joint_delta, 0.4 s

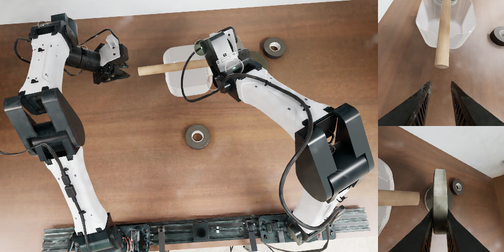R joints 26 112 80 -24 38 1, 476 -135 126, 67 -36 -65, 0 -87 49, 17. L joints 9 140 122 -74 44 91, 481 205 93, 8 -69 -72, -99 -13 1, 31. Camera 60 30 791, 31 -1 -95, -7 -100 -1

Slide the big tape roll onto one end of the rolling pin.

R519512509497501499483 L500500500500500500482
